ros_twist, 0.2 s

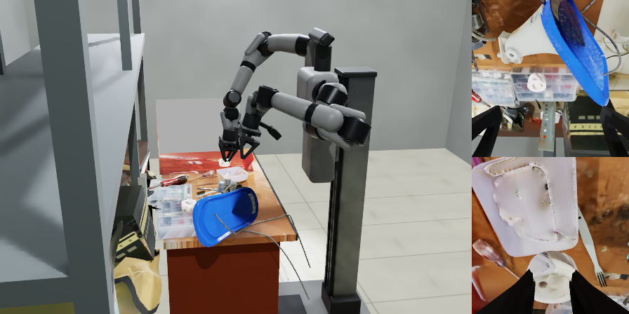R 326 -157 104, 14 3 -99, -14 99 1, 29. L 300 199 268, 30 0 -95, -5 100 -1, 89. Camera 465 1805 836, -8 -94 -34, -100 9 0

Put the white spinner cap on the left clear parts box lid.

right_twist: {linear: {x: 0.083, y: 0.109, z: 0.170}, angular: {x: -0.01, y: 0.05, z: -0.68}}
right_gripper: {position: 0.000}
left_twist: {linear: {x: 0.000, y: 0.000, z: 0.000}, angular: {x: 0.00, y: 0.00, z: 0.00}}
left_gripper: {position: 0.089}
